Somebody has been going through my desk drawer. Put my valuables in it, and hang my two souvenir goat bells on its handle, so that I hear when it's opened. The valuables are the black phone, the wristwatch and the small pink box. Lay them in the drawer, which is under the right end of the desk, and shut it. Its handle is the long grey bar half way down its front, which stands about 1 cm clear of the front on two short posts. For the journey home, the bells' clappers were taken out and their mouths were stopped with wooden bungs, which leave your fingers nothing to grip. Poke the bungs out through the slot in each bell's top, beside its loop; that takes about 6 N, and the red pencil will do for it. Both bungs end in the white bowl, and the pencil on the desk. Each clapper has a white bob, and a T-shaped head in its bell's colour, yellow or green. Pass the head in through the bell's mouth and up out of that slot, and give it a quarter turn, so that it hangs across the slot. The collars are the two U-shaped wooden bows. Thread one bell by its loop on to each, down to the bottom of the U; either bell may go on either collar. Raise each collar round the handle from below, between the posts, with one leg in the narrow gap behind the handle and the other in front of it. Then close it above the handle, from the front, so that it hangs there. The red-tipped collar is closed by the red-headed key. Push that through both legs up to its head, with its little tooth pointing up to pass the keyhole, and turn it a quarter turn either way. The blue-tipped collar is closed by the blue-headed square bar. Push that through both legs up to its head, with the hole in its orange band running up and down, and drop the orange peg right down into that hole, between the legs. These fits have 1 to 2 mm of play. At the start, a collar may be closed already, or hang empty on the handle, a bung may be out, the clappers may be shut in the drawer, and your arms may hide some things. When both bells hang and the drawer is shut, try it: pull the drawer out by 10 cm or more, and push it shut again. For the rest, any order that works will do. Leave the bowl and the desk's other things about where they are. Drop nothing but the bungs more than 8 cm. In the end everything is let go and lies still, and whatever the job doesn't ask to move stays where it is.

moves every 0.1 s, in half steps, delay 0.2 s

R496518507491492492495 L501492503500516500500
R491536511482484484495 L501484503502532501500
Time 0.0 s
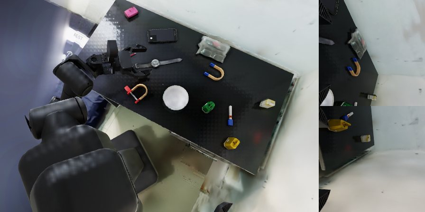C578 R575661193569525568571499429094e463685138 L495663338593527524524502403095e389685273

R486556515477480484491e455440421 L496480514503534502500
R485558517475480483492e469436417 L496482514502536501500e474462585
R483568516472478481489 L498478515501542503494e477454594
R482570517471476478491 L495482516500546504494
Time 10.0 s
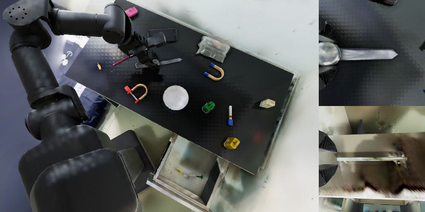C578 R529723150538557572528418550020e457621096 L497702353542590507515500401043e398617339

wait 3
R502448527501502487500 L498472499
R504400551503504472500 L498442499
R505386564505502468500 L527418483500504488490
R508390568504502470500 L544412471502508478490
R514410577503504480500 L567410440505516465490e493586489
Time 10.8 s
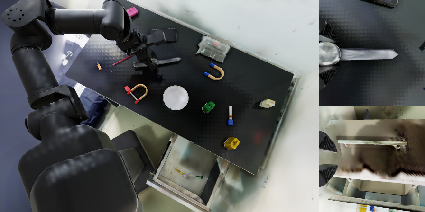C578 R529710157546551573518414549020e448618100 L496696352541591507515500401043e397620338

R519430587502504489500 L580406427507520458490e494568487
R527452601502502497506 L574420409502522462490
R534468610503502502506 L570430405500522465490
R539484620504500509508 L564440396496522472490
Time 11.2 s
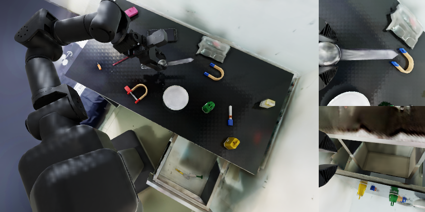C578 R533694172554545571509413548021e439616104 L508680339561580503504501400043e396634336

R542496627502500515506 L557452387491522476490
R540500626504500517507 L552464389490520482490
R538500622504500517505 L546472387488520488490e540492515
R540504618500498519507 L547482381491522495490e582544512
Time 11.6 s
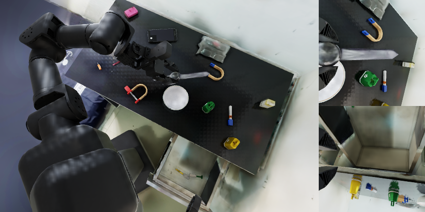C578 R541693195551550570518414548029e452631100 L521669317574566489488497401043e400637337

R539506620497496520505 L552488370493526496490
R533516591489494522507 L551502372498528503490
R522524563484490523505 L547518386505526510490
R520530529475486522500 L544540393515528521490
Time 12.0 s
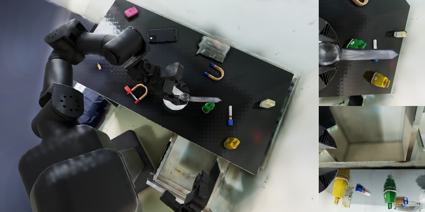C578 R549696218542560568531420551035e480651101 L530669292572564474473492404043e417644338

R515534507470482522500 L541560399523530528490
R511540481463478522500 L540572405527530533490
R506546464458476523500 L536578407527530536490e661444444
R505548447455474524500 L528574435522520525490e610452455
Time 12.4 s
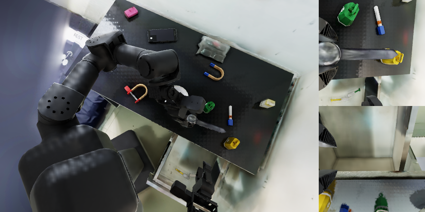C578 R550703222522578558537438569039e504655107 L538680270553579470455497411043e449648333

R499550436451472526500 L519566465517512515490
R500552434452474525500 L511552486506506509490
R499554441458474523500 L504538493
R499564455467480520500 L503526499e494488510
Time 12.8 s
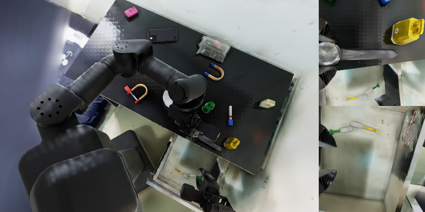C578 R549713210495596529529474592039e518653113 L542696258535590476443500418043e469642324

R502570466474486515500 L500518496e495476516
R501582479485492509500 L505504503
R505590491492498505500e509516524
R503594495e506516520 L504494498
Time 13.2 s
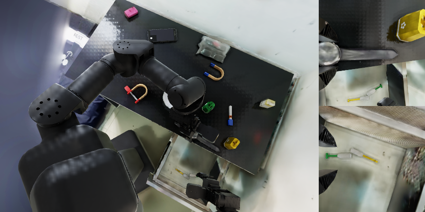C578 R548727202481598506517498598039e524659122 L542702258534591476443499418043e469642324

R506594494 L504494498e499474509
R500556496 L504494498499498497519e499474509
R500516496 L503494502501500498519
L503496499500500500517
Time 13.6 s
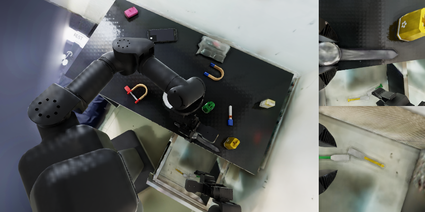C578 R549745201480598503516500599039e524663127 L542702258534591476443499418043e469640325

L504496500499500497508
L504496498
L502494497
L505494496
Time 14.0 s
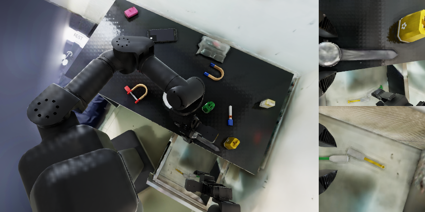C578 R549746201479598503517500599039e524664127 L542702258535591476443500418061e469638326

L504494498
L504494498
L504494498
L505494496
L505494496
L504496498
L504496498
L504496498
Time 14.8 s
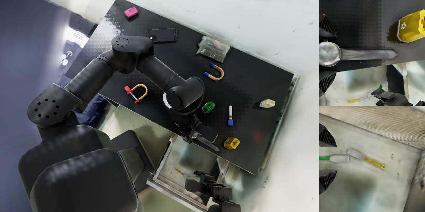C578 R549746201479598503517500599039e524664127 L542702258535591476443500418061e469638326

L504496498
L504496498
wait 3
R498520499
R498536499500502500500
R497526498
R497522498
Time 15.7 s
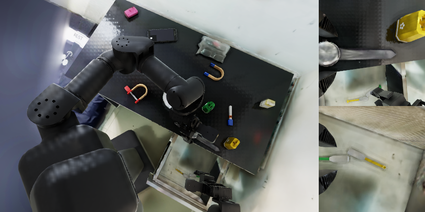C578 R549748201480598503517500599039e524664128 L543701258535590476443500418061e469638326

R497526501
R497524501
R497520501500500500494
R499516502501502498494
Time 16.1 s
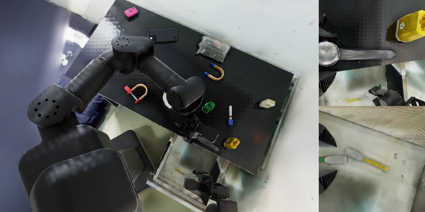C578 R549753200479598503518501598039e523666129 L543701258535590476443500418061e469638326

R499514502501500498495
R498510499
R499510502502500501493
R498512503502500501493
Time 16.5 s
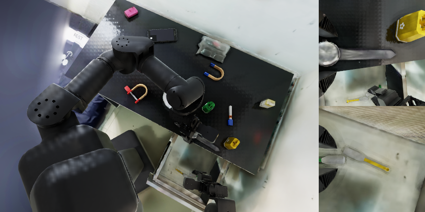C578 R549756200480598503518500598034e523667130 L543701258535590476443500418061e469638326

R499512502500500500495
R500506504500500500489
R501502506500500500490
R501500506500500500474
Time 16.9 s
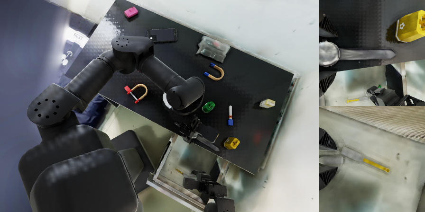C578 R548758200479598504518500598027e523668131 L543701258535590476443500418061e469638326

R501500503500500500478
R500500500500500500487
R500500500500500500487
R499500502500500500487
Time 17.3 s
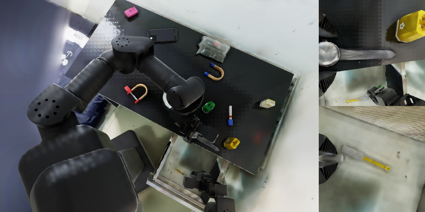C578 R549758201479598504518500598013e523667131 L543701258535590476443500418061e469638326

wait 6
R503472499 L492466505
R506442499 L487430511
R511420497 L483422543498494499500
R507414500 L476436570495488497500
R500394500 L468454602493482496500
R494376501 L459462616490478496500e388474556
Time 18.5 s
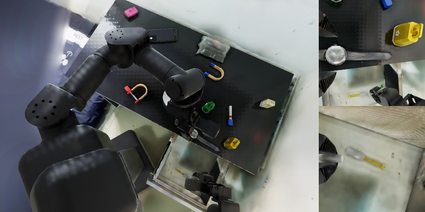C578 R549746201479598503518501598013e524664127 L540689263536590475446498416061e464632330

R496368502502496497490 L456472625492476498500e381476549
R497368501 L456474625493476496500
R502368501e525434478 L453482626495476497500
R504370505e529430483 L452490628497474498500
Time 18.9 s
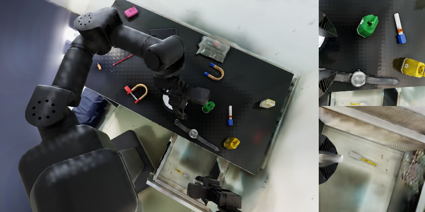C578 R547721201478598503517501598013e527655122 L532681287542587475460494409061e443627340

R503388533511514502490 L451496625497474501500
R497406562522526506490 L451498625497474501500
R494422586533536511490 L450500627497474501500
R493430604538544514490e505494503 L449502626499474502500
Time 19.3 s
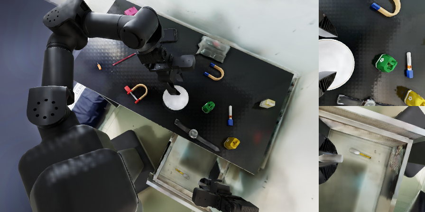C578 R547697205477597510525496597013e531645119 L523679313547586481477491403061e422625343

R490436604537546516490e505506508 L447506625499474502500
R491436602536544515490 L445508624499474502500
R488438603532540513490 L443510624501472503500
R488442603528536512490 L441512623501474503500
